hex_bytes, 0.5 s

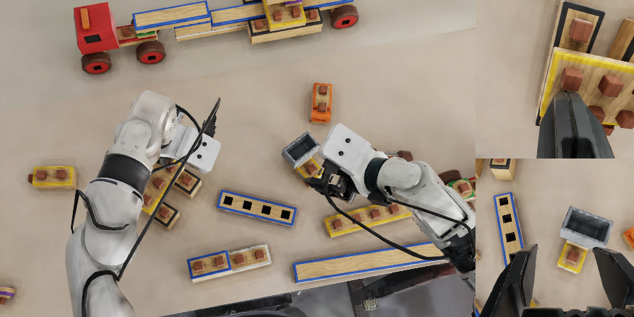R 120 823 260, -60 72 34, 48 -1 88, 47. L -119 869 286, -3 100 -4, -36 -4 -93, 0. Camera 929, 0 95 32, 100 0 0

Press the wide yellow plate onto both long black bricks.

8008008008008008006917E47B55F08997F17DDFFF
